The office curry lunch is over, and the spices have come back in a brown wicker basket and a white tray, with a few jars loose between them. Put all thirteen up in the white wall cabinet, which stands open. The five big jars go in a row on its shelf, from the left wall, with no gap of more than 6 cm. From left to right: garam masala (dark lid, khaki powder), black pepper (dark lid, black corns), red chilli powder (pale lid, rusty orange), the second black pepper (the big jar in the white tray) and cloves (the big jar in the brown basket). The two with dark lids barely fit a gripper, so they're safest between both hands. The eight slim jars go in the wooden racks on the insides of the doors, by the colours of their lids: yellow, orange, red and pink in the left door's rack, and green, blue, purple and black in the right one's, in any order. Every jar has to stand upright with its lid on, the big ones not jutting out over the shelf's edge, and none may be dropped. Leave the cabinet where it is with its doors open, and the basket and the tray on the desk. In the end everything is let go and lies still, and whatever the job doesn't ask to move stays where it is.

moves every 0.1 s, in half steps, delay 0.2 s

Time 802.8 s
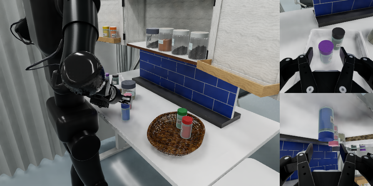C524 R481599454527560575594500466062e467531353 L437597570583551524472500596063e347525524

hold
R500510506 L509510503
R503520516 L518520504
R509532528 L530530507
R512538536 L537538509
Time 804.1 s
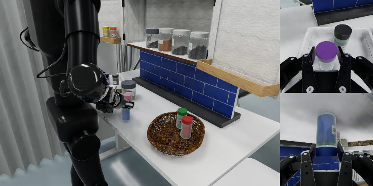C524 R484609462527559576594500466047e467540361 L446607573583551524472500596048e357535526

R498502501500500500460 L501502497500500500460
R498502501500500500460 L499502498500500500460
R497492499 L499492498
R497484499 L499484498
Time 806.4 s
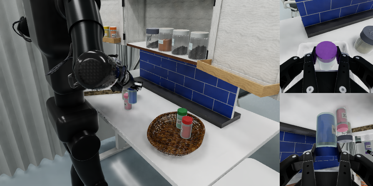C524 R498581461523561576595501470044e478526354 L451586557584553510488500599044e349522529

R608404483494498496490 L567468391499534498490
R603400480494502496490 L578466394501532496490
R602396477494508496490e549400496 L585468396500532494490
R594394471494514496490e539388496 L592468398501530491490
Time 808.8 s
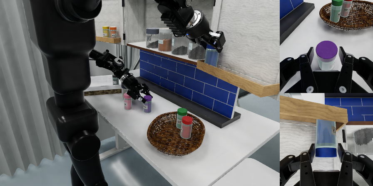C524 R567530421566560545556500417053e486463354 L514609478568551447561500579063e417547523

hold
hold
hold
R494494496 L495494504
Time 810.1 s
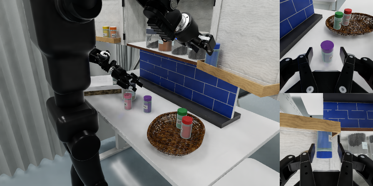C524 R555533415566556550561499420053e479456355 L499594486580539455550498587064e393545531

R468646492510482499506 L396532541487446481516
R482650497511482496500 L410542551490444482500
R491650505511484494500 L436556568494446487500
R492652509511486494500 L456566578497448491500
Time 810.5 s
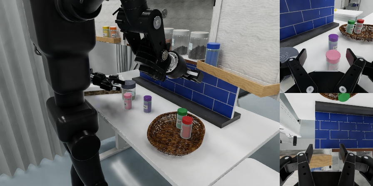C524 R547561412560548564572501431062e491476353 L477597496598518489512499599087e369546520

R492638513509488495500 L478560581500454494500
R492628513506492494500 L488556571499460498500
R494588513505494496500 L498536551499472498500
R493558511 L504522530499484498500
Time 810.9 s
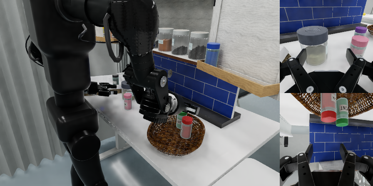C524 R547588414557541571578499438062e496503353 L471609513597513521479500598087e368550509

R501524504 L504508513500492500500e507508477
R501508502e489514497 L502502506e500504481
Re490506495
R499502496
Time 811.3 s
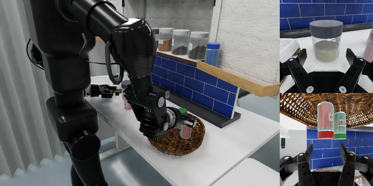C524 R546595415556540573579500439062e495513356 L472611517595513527473499596087e371553505

hold
hold
hold
hold
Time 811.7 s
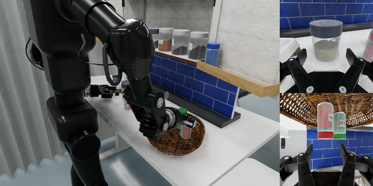C524 R546596415556541573579501439062e494514355 L471612517595513528472500596087e371553504

L512502504
L526504508
R506510506 L550504517
R511520513 L566506520
R517532526 L568502522
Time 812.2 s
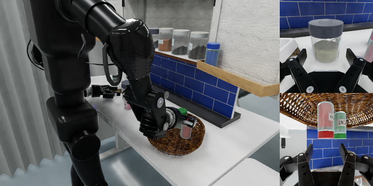C524 R547596415556541572579500439062e494515356 L476613518595514528472500596087e374554504

R521538531501500497500e489554525 L561502518
R519534532e487552523 L547502514
R510536524 L535500511
R505524515 L524500509
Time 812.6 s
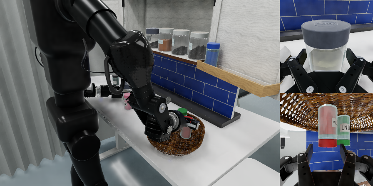C524 R551602420557539572579499439062e494522360 L487614521595513528472500596087e383556505

R506512513 L516500505
R502504506500500500460 L508500504499500498460
R499502504500500500460 L503500503499500498460e508498510
R499500503500500500460 L501500504500500500460
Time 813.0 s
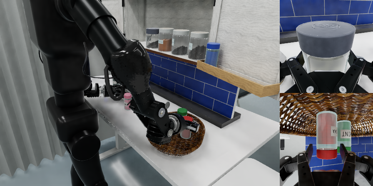C524 R552606422557540572579500438051e493526362 L490614522595513528472500596086e387557506

R500500500500498500460 L501500502503502501460
R498500501500498500460 L499500504502500499460
R500500500500500500460
R500492500 L501492502
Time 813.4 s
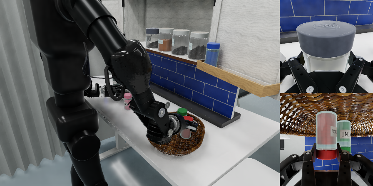C524 R552606422556540573579500439044e493526362 L490614522595513527472500596086e387557507

R498484501 L501484502
R499464498 L500460500
R499446496 L497444499
R499436496 L497432499
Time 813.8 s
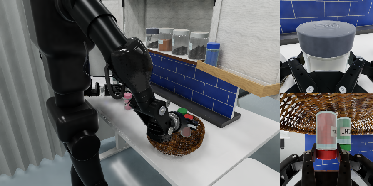C524 R552602423557540572579500438044e494522360 L491611522595513528472500596086e384556508

R501434496e497444467 L494432502
R501450496e494458477 L496448501
R499468492 L496466501
R498488494 L498484501
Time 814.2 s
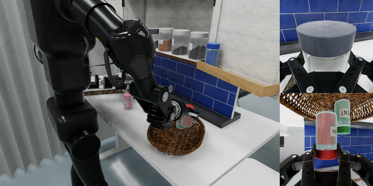C524 R552591423556539573579500439044e494514356 L491600522595513528472500596086e378554511

R501496497 L498492501
hold
hold
hold
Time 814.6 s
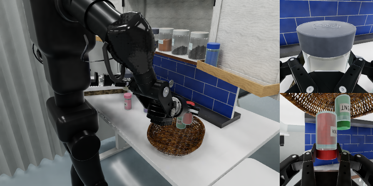C524 R552588422556540572579500439044e494511354 L490597522595513528472500596086e376553511

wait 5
R487500504500496500490 L499486503
R473500513501492502490 L497470503499502498490
R437500532499482503490 L493436511501504496490
R410502547499474503490 L490410514502504493490
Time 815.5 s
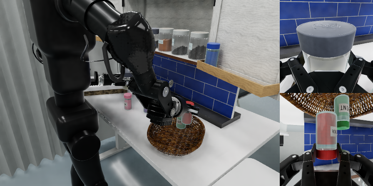C524 R550588423554540574581500441044e494511354 L490593522596512527473500596086e373552513

R389506560499468503490 L487382519503504491490e451470516
R384506568501468502490 L486370522504506492490e451466518
R380508578503468503490 L487364525502506493490
R382510583503468503490 L490364527502504493490
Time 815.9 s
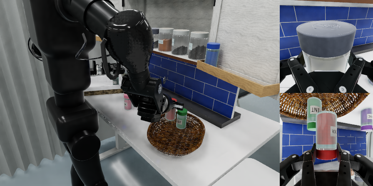C524 R529589435537541583591500459044e494512354 L489571526597506524476500597086e367546518

R384512589503470501490 L499364534504502494490
R386512595504472501490 L507366540505500496490
R384516595504472501490 L525384551506496498490
R385518597504474501490 L540406556504492499490
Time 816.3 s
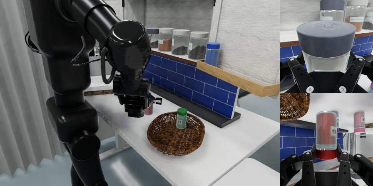C524 R506593451518541589598501480044e493519357 L488545533597503524476500597086e364541525

R386520599504474501490 L563434574501486502490e591530527
R386522599504474501490 L581452585497482505490e619536522
R399526589502478499490 L584476582494480506490
R407530582502482499490 L581488572496482506490
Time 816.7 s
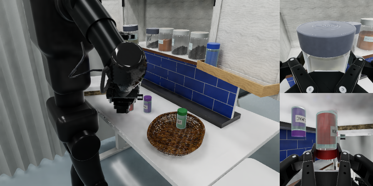C524 R483598469502541591600500498044e491532366 L498534548594508533467499594086e377542532

R438534554502488499490e473550547 L558508548495488504490
R465536533502494499490 L539518527496492501490
R487532513 L518524511
R491520505 L507520502
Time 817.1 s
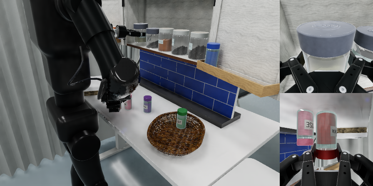C524 R471606480494541591600499507044e487541375 L510535559590512542458500591086e392545533

R494510502501498502519 L502512499500500500514e503512484
R494504502501498502519 L502508499e505514484
R497498503502498499517 L502504499
L502506499
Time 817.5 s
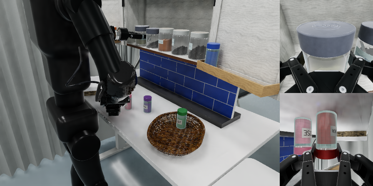C524 R470608481494540591600500507058e485543377 L511537560590512543457499590087e393546532

L500506500
L500506500
L500504500
hold
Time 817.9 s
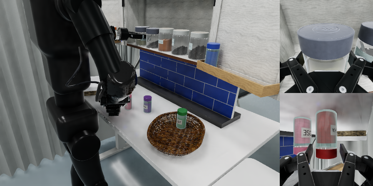C524 R470608481493540591600500507062e486543377 L511537559590512543457500590088e394547531

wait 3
R501496496 L492500496
R501490491 L487498494
R502482480 L470494485
R501478472 L455494479
R509470463499504503500 L440500472499502503500
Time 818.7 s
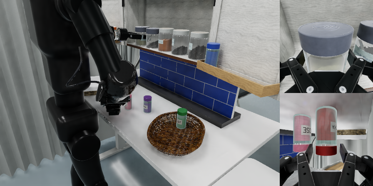C524 R470606480493539592600499508062e486542375 L508537558590512542457500590088e390547530

R515466461501506502500 L432508468
R542470467507512502500 L432540466497502509500e429504465
R561472475511518503500 L435572463493504517500e428500461
R585486482513526502500 L437602470489508523500
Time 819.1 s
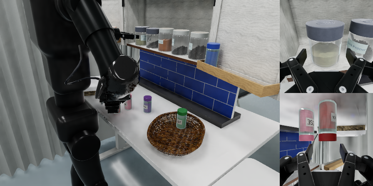C524 R474599474496536593600501504062e487538370 L496539552590515541459500591088e379547527

R600494490515530499500 L438614478490510527500
R606504496512532498500 L432620504491510530476
R602506504511532496500 L430618517490510533476
R588508504509528497500 L423612536492508534484
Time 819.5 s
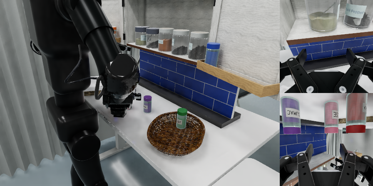C524 R493596472515526595599501484062e487537369 L484560546589533532465501594081e366543524

R574506507508522497500 L423604540492508534500
R551502506506516498500 L420598550492506534500
R533500504503510497500 L417594553492504532500e481448538
R513500502 L422584551493502530500e489454537
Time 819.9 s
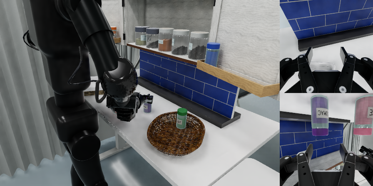C524 R508598473531521593595500468062e486540372 L469581553580555524471501596064e359534528

R506500500 L429572547495502529500
L454546534497502518500
L473528522499502511500
L491512509
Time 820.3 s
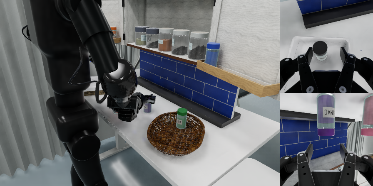C524 R509598473533520592594499466062e485541373 L455596562569570520472501596064e357528533

L497500505
hold
hold
hold
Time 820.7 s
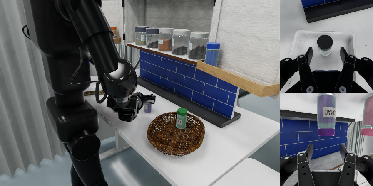C524 R510598473533520592594499466062e485541373 L454598563567571519472500596064e358527534

hold
R503510509 L509510503
R506520517 L516520505
R509530528 L530530509
R512536536 L539536510
R509534535 L539532510
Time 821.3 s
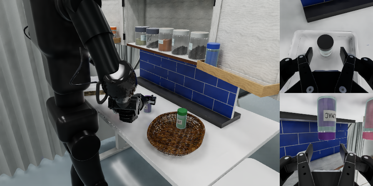C524 R511601475533520592594499466062e485543376 L455601564567572519473500596064e360529534

R508528531 L534526508
R504518520 L525516504
R502508512 L515508501
R502504506501500502460 L508502499499500498460
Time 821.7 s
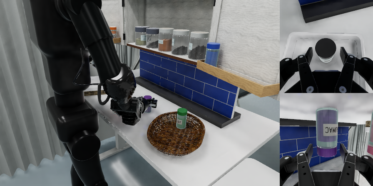C524 R513607481533520592594499466062e484547385 L462607566567572519472500596064e366534535

R503502501501502502460 L504502499500500500460
R503498501500502500460 L502500499500500500460
R500500500500500500460 L502500499500500500460
R498500501500500500460 L502500499500500500460
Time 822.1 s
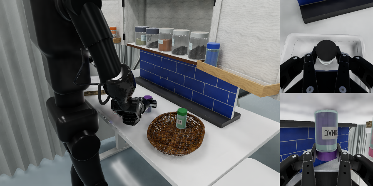C524 R513608482534520592594500466044e484548386 L462608566567571519472500596044e367535535

R501500497500500500460 L502500499500500500460
R500490500 L502492499
R500484500 L500484500
R501464497 L501460502
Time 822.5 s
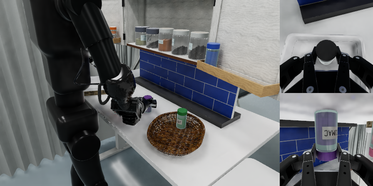C524 R513607482533520592594500466044e484547386 L463608566567571519472500596044e367535535

R501448496 L499444503
R501436496 L499434503
R503436495 L497432503e483454525
R503450495 L497450503e487456525
